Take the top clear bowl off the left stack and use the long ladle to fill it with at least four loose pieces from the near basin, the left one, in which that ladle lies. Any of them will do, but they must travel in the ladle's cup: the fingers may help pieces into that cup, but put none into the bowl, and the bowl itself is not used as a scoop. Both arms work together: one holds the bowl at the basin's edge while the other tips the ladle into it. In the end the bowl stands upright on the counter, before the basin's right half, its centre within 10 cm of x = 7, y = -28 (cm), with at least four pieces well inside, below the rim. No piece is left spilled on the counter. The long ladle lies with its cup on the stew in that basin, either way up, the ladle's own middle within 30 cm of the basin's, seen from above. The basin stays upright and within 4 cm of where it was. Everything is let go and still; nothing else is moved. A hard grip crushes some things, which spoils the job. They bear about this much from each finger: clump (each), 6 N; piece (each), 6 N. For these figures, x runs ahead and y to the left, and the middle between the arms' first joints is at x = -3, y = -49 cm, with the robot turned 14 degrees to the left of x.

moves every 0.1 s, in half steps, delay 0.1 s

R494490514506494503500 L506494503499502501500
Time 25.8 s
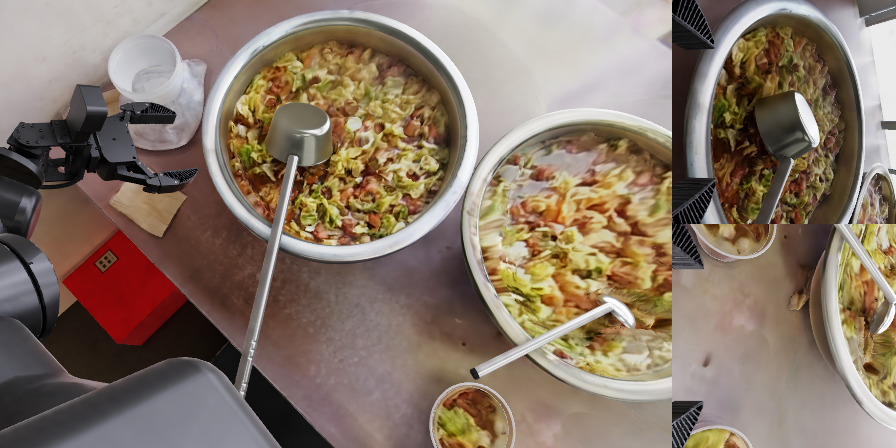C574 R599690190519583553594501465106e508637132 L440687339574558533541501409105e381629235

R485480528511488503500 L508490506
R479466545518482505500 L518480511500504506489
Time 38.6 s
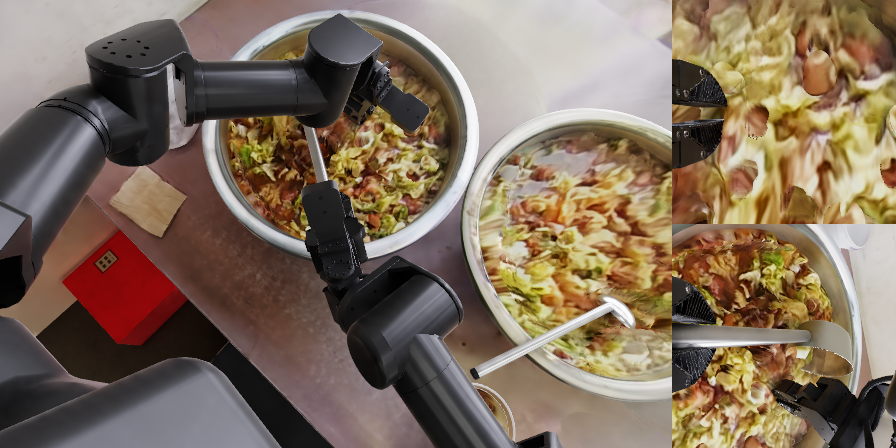C574 R496691315488566575596490524020e549639200 L513715370508597521444522420011e444617314

L465498538510450496500
L467500526510460499500
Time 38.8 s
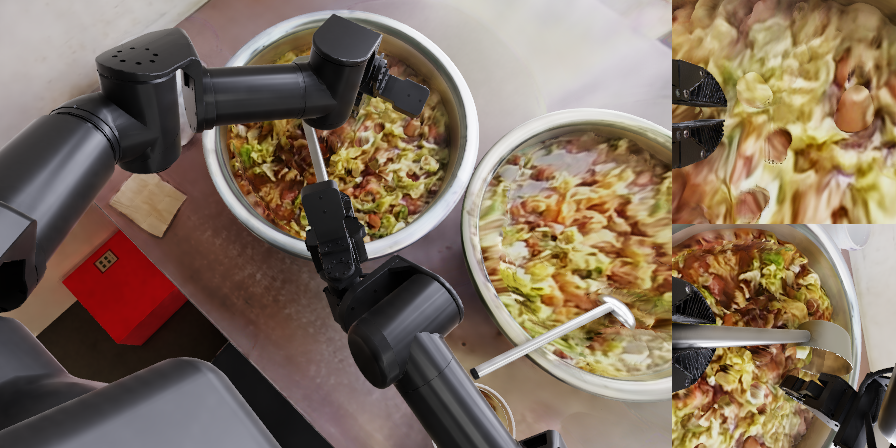C574 R496691316488566575596489525020e550638201 L511715374505597525458525413011e446619313

L448498521514474512500e510516485
L427496524515484525500e512512489
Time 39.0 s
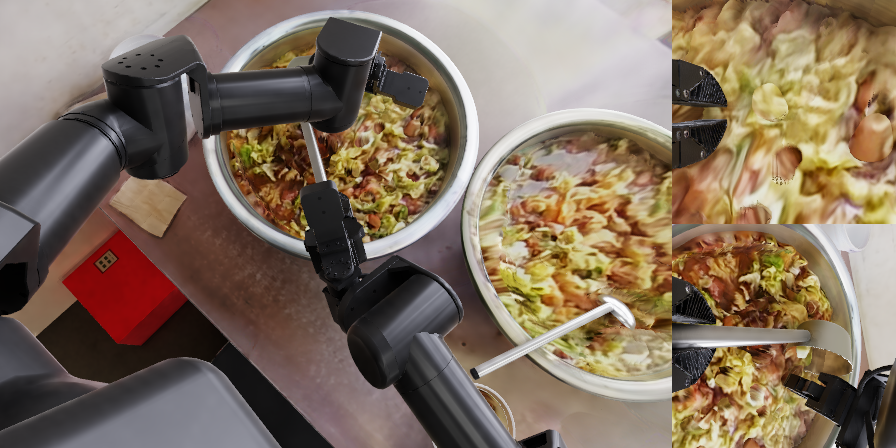C574 R495691315487566574596490525020e550638201 L507715377500595531472530409011e448620312

R504500502 L447500514509492519500
L483500505504498507500
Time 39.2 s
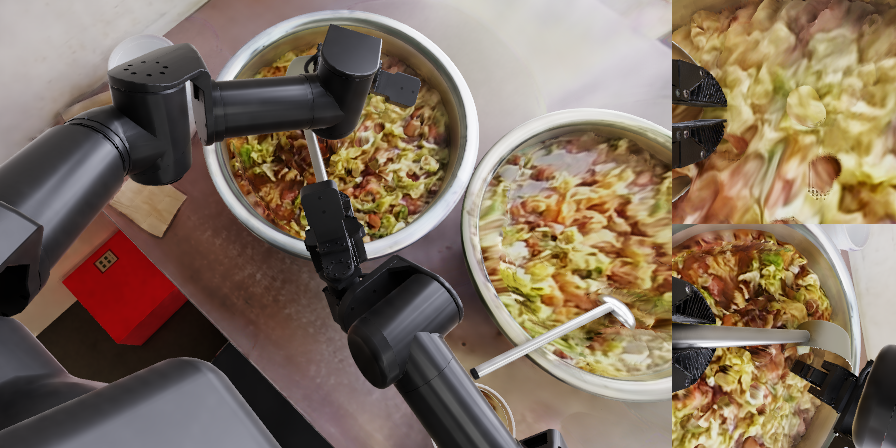C574 R496691316488565575596490525020e550638201 L499715379491593535474532409011e449621311

L519474496499502496506
R499500499e510492505 L539448489496504487506
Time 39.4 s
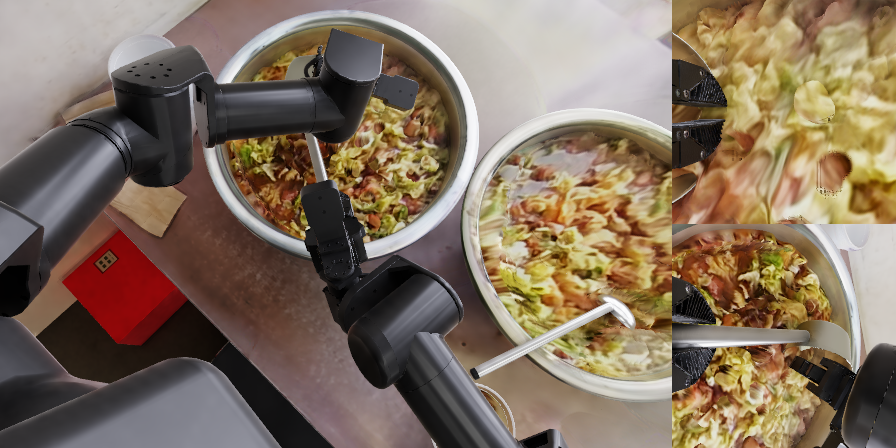C574 R496691316488565575596490525020e550638201 L498715379489593536473532409011e449621310

R496498487500500497490e510494499 L553440457488504484500
R494496476502498493490 L551450423479504487500
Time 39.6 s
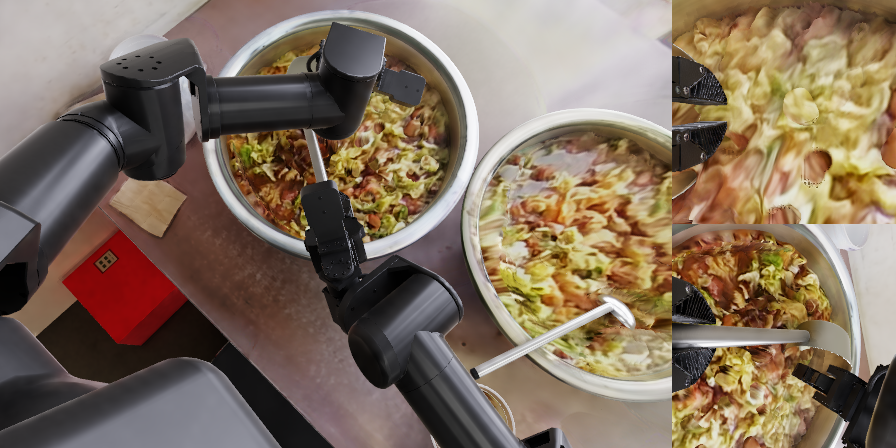C574 R495691316488565575596490524020e551637201 L502711378493594534473531409015e447620312

R485494454502498493490 L544474388472504490500
R480494440502498493490 L532490372470502495500
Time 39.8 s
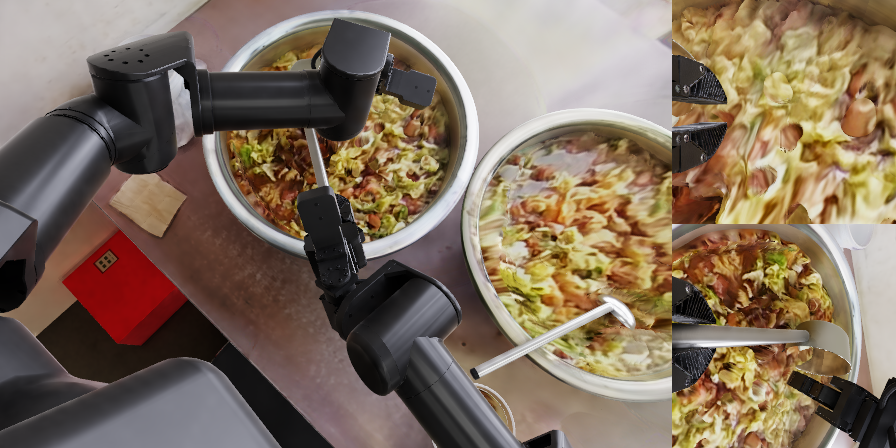C574 R496690313490565575596486524020e552637200 L508706366498597524473523406016e444619313

R477496426 L522502371470502498500
R479498416 L520508375472504499500
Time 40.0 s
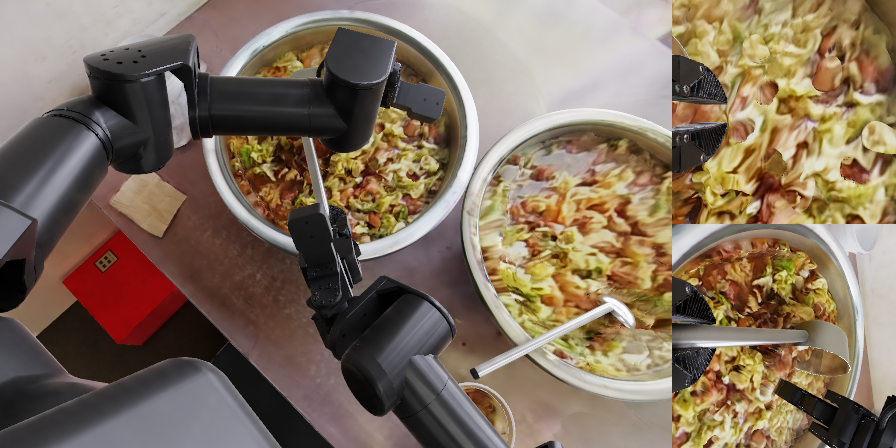C574 R494690306492565576596483524020e553638196 L510705353500599514473513405016e444620313

R484502422500500506490 L509534421483502502500
R487504430498500510490 L497556465493500504500
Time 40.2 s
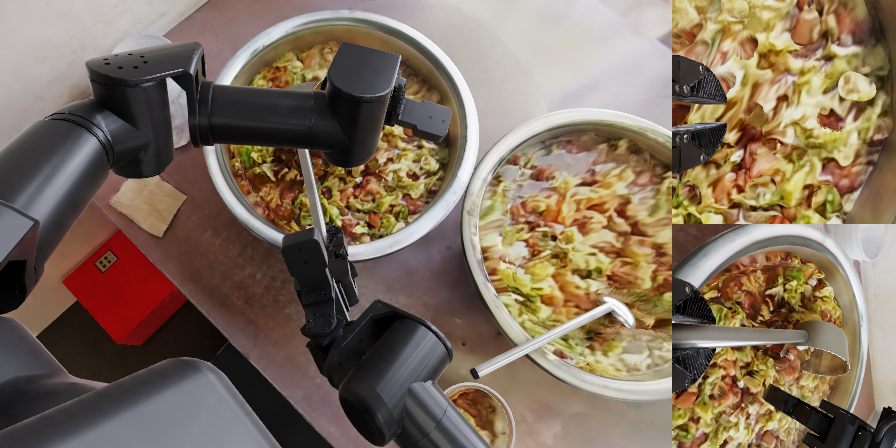C574 R493690299492565576596484524020e554639190 L512706342500600505472505404016e444621312

R492504447497500508490 L468554497496500507500
R496506460497500508490e503502459 L449538512498500507500
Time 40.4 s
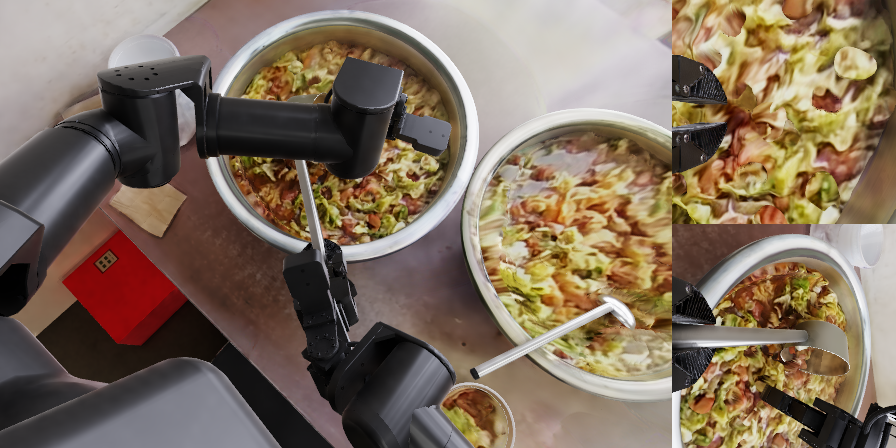C574 R493690293490565576596486524020e555639185 L511712339498600503472502404016e445623310

R495506477498500507490e498504474 L440518520500498508500e466508499
R495504488 L443508518498498507500e466504502
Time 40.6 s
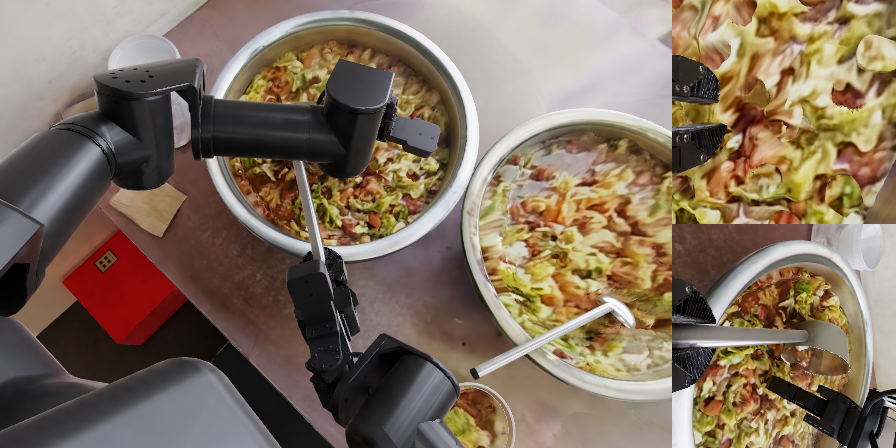C574 R493690290489565575596488524020e556639182 L508715340497600502472501404016e443624310

R495502494 L443494518504500516500
R499502496 L428486526509500530500
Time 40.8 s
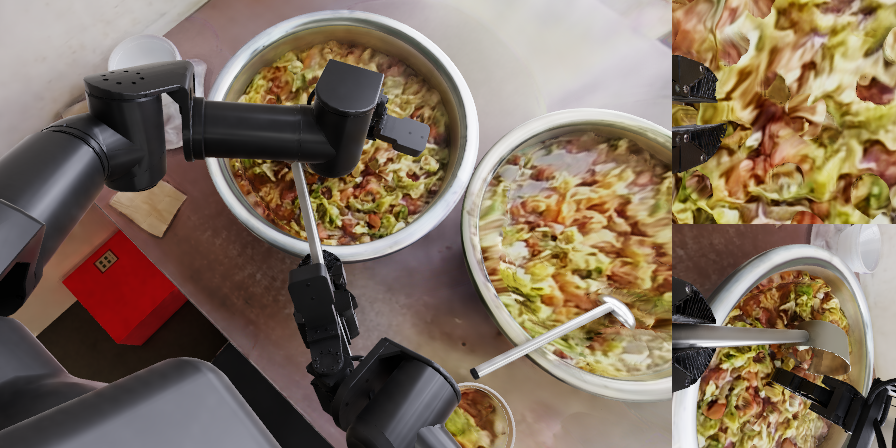C574 R492690289487565575596490525020e555639180 L501715341492600502472499404016e441624310

R506504500 L450490525510498523500
R513504502 L472496523508498512500
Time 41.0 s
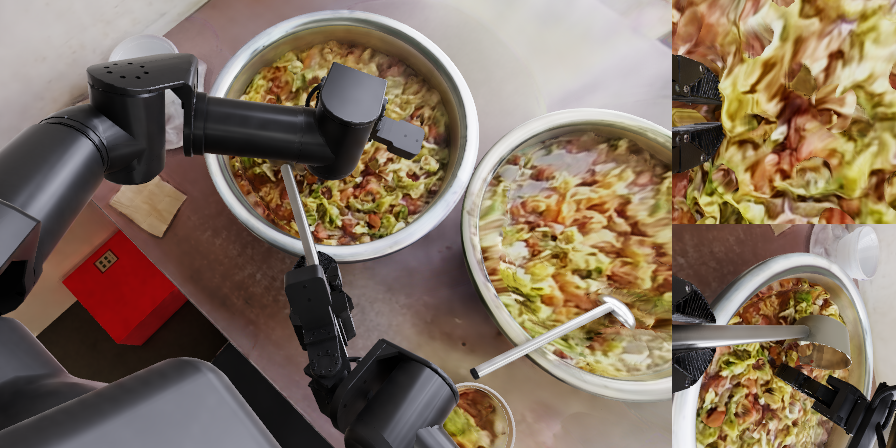C574 R490690288485565575596492526021e555640180 L497714342484599504471499404017e441622311

R518504502 L500480511501498499500
R518504502 L520458501499498490500
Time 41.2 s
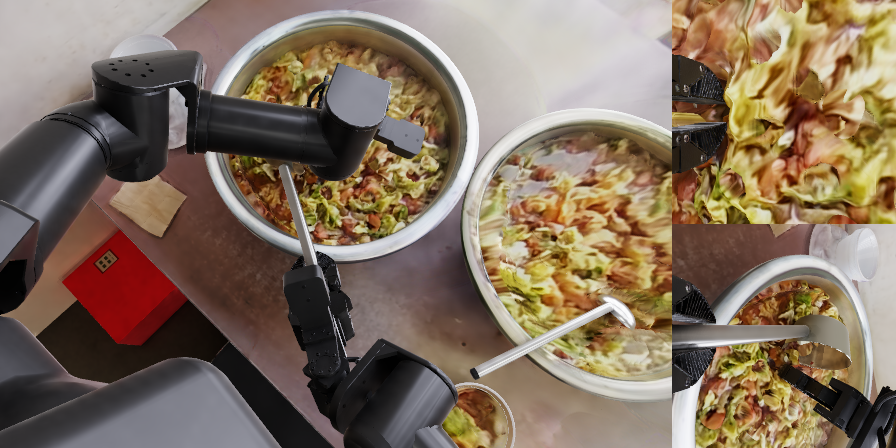C574 R490690288485565575596492526021e555640180 L496713343482598505471500404017e442622312

R524502497500502492490 L566452485501498480500
R510496488502498493490 L606456473504502477500
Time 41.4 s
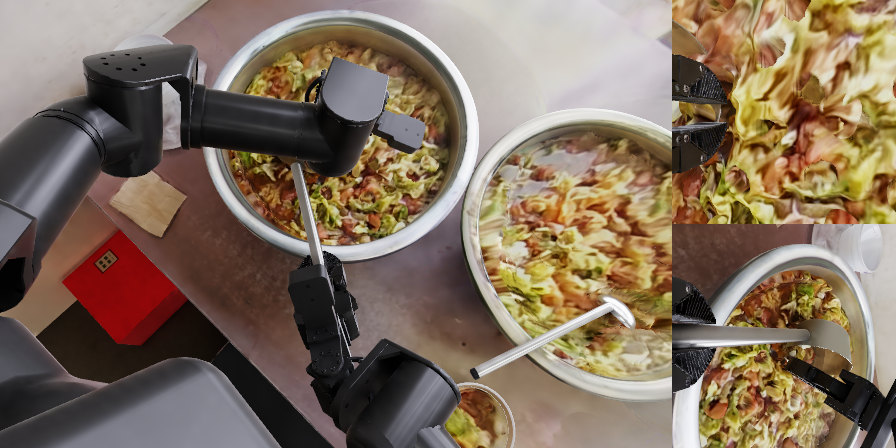C574 R492690289488565575596490524020e556639180 L496710343484599505472500404017e441621313

R519492474502498493490 L627474464508504479500
R532492464500498494490 L633488464513504482500e580526453
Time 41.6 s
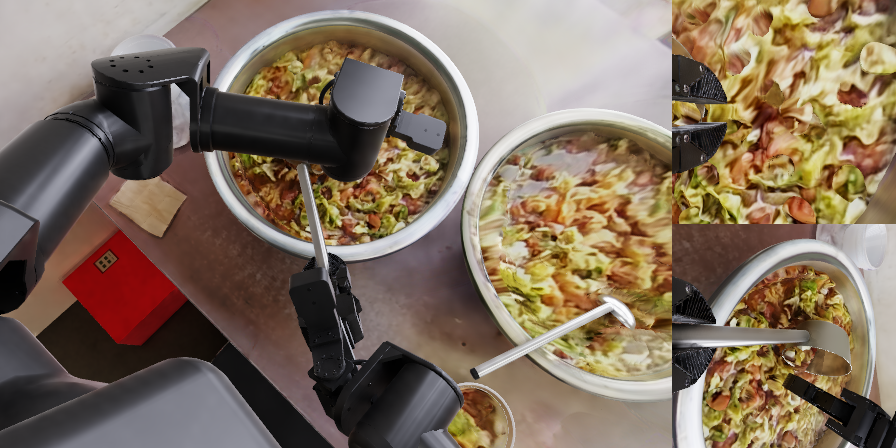C574 R495690287490565575596486524020e557638179 L509706339493600507471505404017e446621311

R550494459 L626500462513504485500e584528444
R558496454 L613510457509502486500
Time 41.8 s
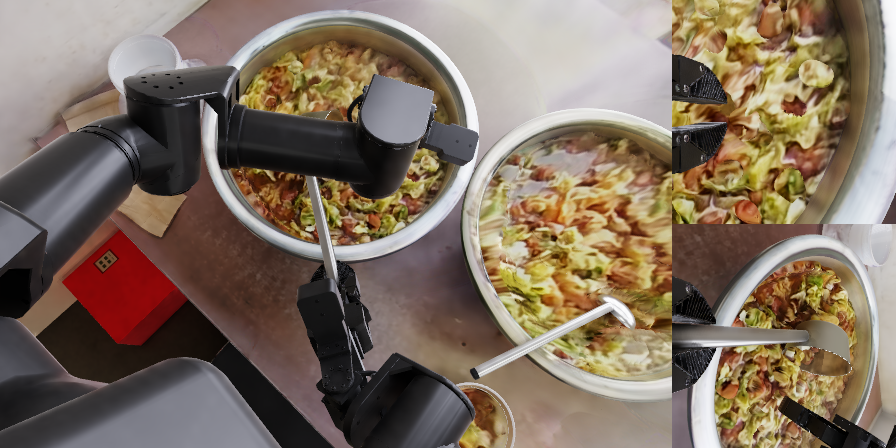C574 R499690284492565575596484525020e560636175 L523704336500599513470512405017e454624307

R558498457500500503490e532464429 L567532478506500495500
R554502461498500507490e524466432 L526554492504500502500
